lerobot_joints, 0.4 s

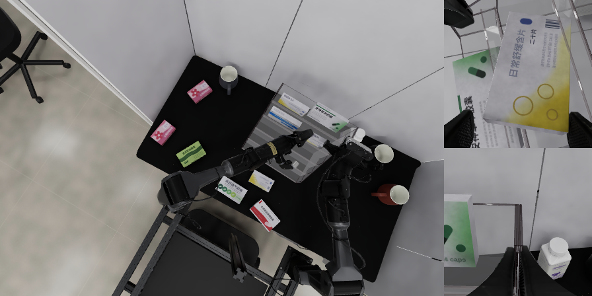R joints 29 97 -93 -51 43 59, 477 -159 313, 90 -8 -42, -9 -100 0, 2. L joints -40 99 -76 -14 -9 116, 435 -21 275, 79 -58 -18, -4 25 -97, 69. Camera 136 145 1065, 15 8 -98, 47 -88 0
{"right_j1.pos": 28.7, "right_j2.pos": 97.3, "right_j3.pos": -93.0, "right_j4.pos": -51.3, "right_j5.pos": 42.9, "right_j6.pos": 58.9, "right_grip.pos": 2, "left_j1.pos": -39.5, "left_j2.pos": 98.7, "left_j3.pos": -76.0, "left_j4.pos": -14.4, "left_j5.pos": -8.7, "left_j6.pos": 115.8, "left_grip.pos": 68}

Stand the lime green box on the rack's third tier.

{"right_j1.pos": 28.7, "right_j2.pos": 97.3, "right_j3.pos": -93.0, "right_j4.pos": -51.3, "right_j5.pos": 42.9, "right_j6.pos": 58.9, "right_grip.pos": 0, "left_j1.pos": -39.7, "left_j2.pos": 92.9, "left_j3.pos": -69.4, "left_j4.pos": -14.1, "left_j5.pos": -9.0, "left_j6.pos": 116.0, "left_grip.pos": 69}
